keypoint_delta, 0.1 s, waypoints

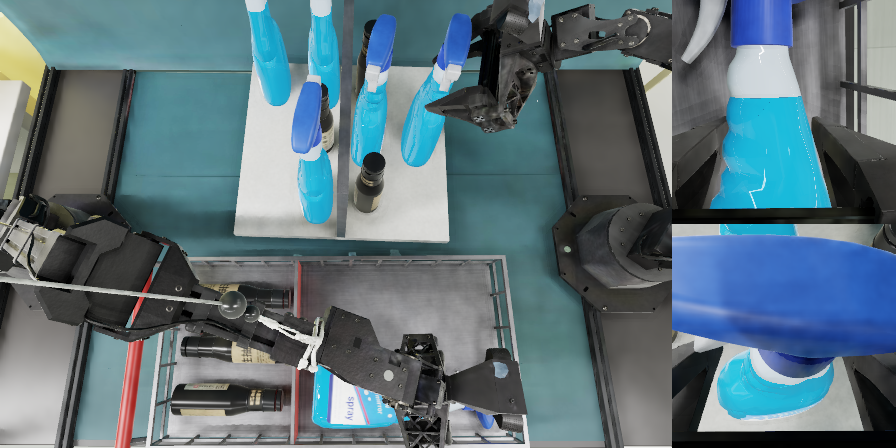R 141 451 329, -73 66 21, 19 -9 98, 63. L 141 631 -92, 36 90 -23, -5 -23 -97, 46. Camera 688, 0 96 28, 100 0 0

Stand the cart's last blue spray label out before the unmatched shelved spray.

R530475492497500498500499507 L491444505505509543501489455
